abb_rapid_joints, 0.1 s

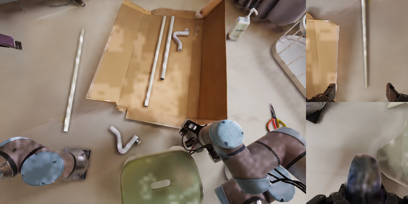R joints 120 -120 150 -122 -90 6, 143 -185 81, 4 2 -100, -41 91 0, 59. L joints 72 -127 112 -103 -80 -15, 371 488 431, 50 2 -86, -1 100 1, 88. Camera 76 1 756, 35 4 -94, 5 -100 -2
T_ROB_R: MoveAbsJ [120.2,-119.6,149.7,-122.4,-90.0,6.0], vmax, fine, tool0;
T_ROB_R: g_MoveTo 58.7;
T_ROB_L: MoveAbsJ [72.4,-127.5,112.0,-102.8,-80.4,-15.0], vmax, fine, tool0;
T_ROB_L: g_MoveTo 87.6;

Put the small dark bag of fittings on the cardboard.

T_ROB_R: MoveAbsJ [121.1,-115.9,144.9,-126.1,-86.9,9.9], vmax, fine, tool0;
T_ROB_R: g_MoveTo 19.0;
